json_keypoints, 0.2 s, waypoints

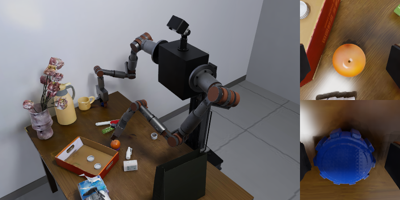R 433 -561 25, 1 0 -100, 3 -100 0, 70. L 568 -37 133, 37 -34 -86, -69 -73 0, 72. Base. Head 0 50. Camera 1065 1202 1307, -44 -70 -56, -85 53 0
{"right": {"points": [432.7, -560.5, 144.6, 432.1, -515.6, 24.5, 434.6, -605.5, 24.6]}, "left": {"points": [524.2, 3.9, 236.9, 536.8, -70.9, 133.1, 600.0, -4.0, 133.4]}, "base": [0.0, 0.0, 0.000], "head": [0.000, 0.871]}

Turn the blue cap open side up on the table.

{"right": {"points": [434.6, -560.7, 144.6, 432.4, -521.2, 24.6, 434.3, -600.0, 24.5]}, "left": {"points": [524.2, 2.3, 237.5, 536.6, -71.2, 132.8, 600.0, -4.5, 133.9]}, "head": [0.000, 0.867]}
